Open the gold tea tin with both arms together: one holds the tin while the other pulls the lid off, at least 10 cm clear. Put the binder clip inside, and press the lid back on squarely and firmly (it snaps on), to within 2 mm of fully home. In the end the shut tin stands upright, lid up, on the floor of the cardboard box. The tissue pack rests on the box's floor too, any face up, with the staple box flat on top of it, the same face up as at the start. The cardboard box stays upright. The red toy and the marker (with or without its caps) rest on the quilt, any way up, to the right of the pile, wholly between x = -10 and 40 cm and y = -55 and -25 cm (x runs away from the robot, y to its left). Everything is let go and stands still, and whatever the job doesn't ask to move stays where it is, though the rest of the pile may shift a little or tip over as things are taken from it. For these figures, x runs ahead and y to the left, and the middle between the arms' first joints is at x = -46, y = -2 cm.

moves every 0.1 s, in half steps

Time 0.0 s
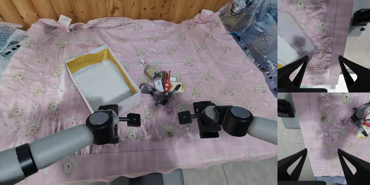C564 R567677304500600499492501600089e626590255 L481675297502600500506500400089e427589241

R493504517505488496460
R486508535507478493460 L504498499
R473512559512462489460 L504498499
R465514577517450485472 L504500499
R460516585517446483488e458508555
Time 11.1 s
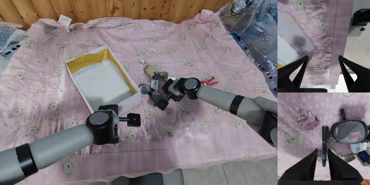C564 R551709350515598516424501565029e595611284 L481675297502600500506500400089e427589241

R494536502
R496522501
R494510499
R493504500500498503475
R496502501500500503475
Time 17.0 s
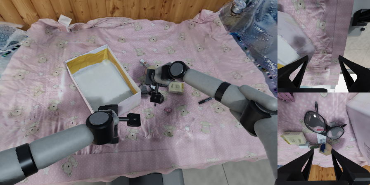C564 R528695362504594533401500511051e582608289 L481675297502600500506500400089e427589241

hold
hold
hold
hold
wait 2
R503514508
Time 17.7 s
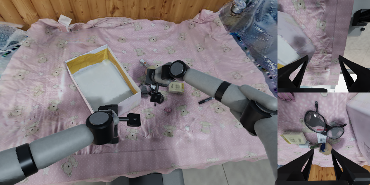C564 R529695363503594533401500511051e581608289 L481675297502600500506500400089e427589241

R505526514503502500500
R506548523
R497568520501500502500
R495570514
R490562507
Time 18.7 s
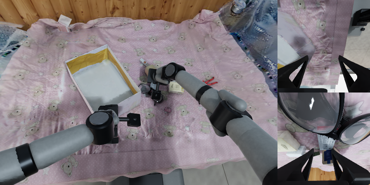C564 R532710373504593538401499513045e565616291 L481675297502600500506500400089e427589241

R494518485496500501474
R497518485497500500485
R502518486
R499518486
R497518485
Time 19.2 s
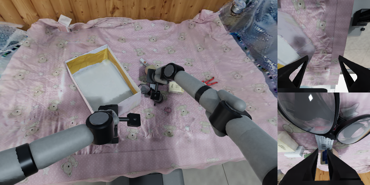C564 R531710373504592538401499512025e565616291 L481675297502600500506500400089e427589241

R497518485
R497516485
R498516487
R498516487
R498516487
R498516487
R498516487
R499516488
R501516487
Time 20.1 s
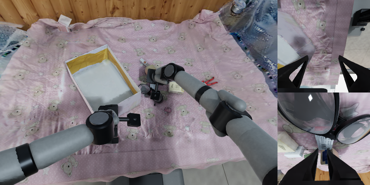C564 R531710373504593538401499512025e565616291 L481675297502600500506500400089e427589241

R502516489
R501516487
R502516486
R502516489
R501516487
R503516488
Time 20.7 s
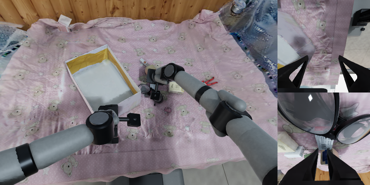C564 R531710373504593538401499512025e566616291 L481675297502600500506500400089e427589241

R503516488
R501516487
R498502484
R496490481
R491488477497496500533
R489484485503494498533
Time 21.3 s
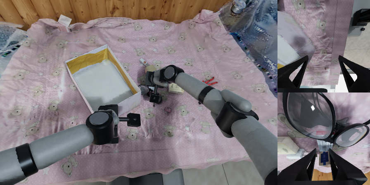C564 R529710368503593536400499510045e569616290 L481675297502600500506500400089e427589241

R495486496504496499520
R500488507
R505488514
R504488512
R503488510
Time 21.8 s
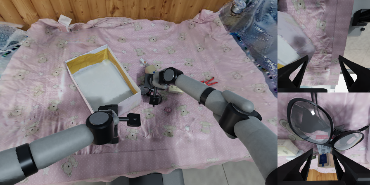C564 R528710366502593536400499508056e571616290 L481675297502600500506500400089e427589241

R503488510
R503490510
R502494506
R497496502
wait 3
R494500505500492500500
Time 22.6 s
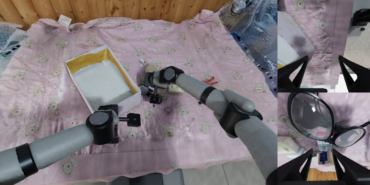C564 R529709368503593537400500508056e571615290 L481675297502600500506500400089e427589241

R488502511500486500500
R491510509500488500500
R484516502498494501500
R490522500
R492528496
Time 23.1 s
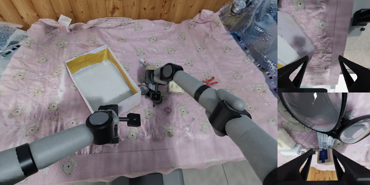C564 R529710373502592539400500503056e564615291 L481675297502600500506500400089e427589241

R493524490
R489514488
R493508490498498501468
R494508492498498501468
R497506492498498501481
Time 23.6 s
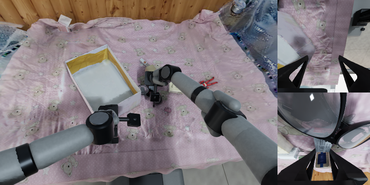C564 R528711372501592538400500503038e561616291 L481675297502600500506500400089e427589241

R498506494498500501488
R499506496499500498488
R498504497498500501488
R502504496
R502504496
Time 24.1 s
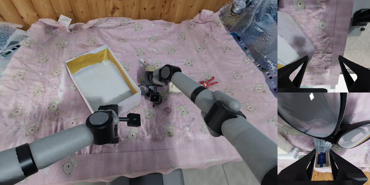C564 R528711372501592538400500503038e561616291 L481675297502600500506500400089e427589241

R498502497
R498502497
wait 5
R510502500
R520500503
R526500506
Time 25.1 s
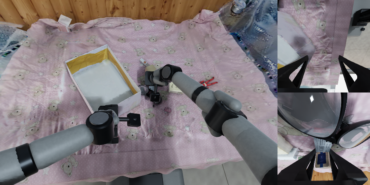C564 R528711372499593537400498502038e562616291 L481675297502600500506500400089e427589241

R533498508
R540498511
R547496513503502493490
R549482514503502493490
R548464515503502493490
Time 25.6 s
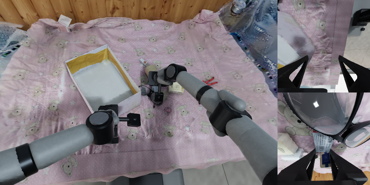C564 R533711371498593535400497501038e566615291 L481675297502600500506500400089e427589241

R548436519504506495490
R542410524508510497490
R544420523509532499490
R555448515508552497490
R557476501505558496490
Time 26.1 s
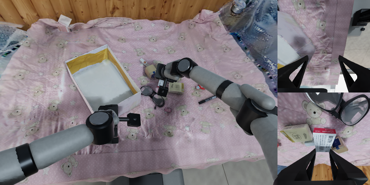C564 R542699372507593536404497527038e580608290 L481675297502600500506500400089e427589241

R553488494506558498490
R545488494506560501490
R545492490503560500490
R545492490504560499490
R543492488504560499490
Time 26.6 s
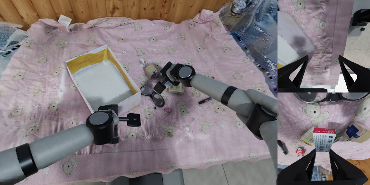C564 R552698368524592530431494573038e587610287 L481675297502600500506500400089e427589241

R541492488503558500490
R542490490503558500490
R539490489503560500490
R535488490504560502490
R527490490504558502490
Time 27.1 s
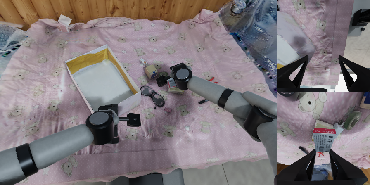C564 R563697364535592515478493597038e586613287 L481675297502600500506500400089e427589241

R530490491504560502490
R524512492503544500490
R512532496503526500490
R503540498502512499490
R500534503
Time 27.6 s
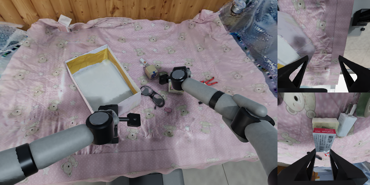C564 R567705361537593504506493600038e581618288 L481675297502600500506500400089e427589241

R500510510
R498494511
R500490510
R500490510
R501490509
R501490509
R501492509
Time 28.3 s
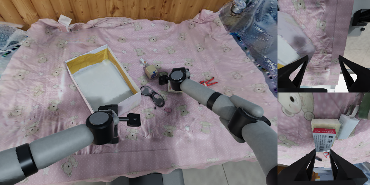C564 R567706361537593505506492600038e579620288 L481675297502600500506500400089e427589241

R500492507
R501494504
R501498502
hold
R500498500500500500514
R501498502500500500512
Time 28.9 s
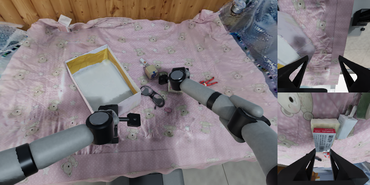C564 R567706362537593505506492599044e579619288 L481675297502600500506500400089e427589241

R503498500500500500509
hold
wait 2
R497484500
R497468500
R500464503500500520523
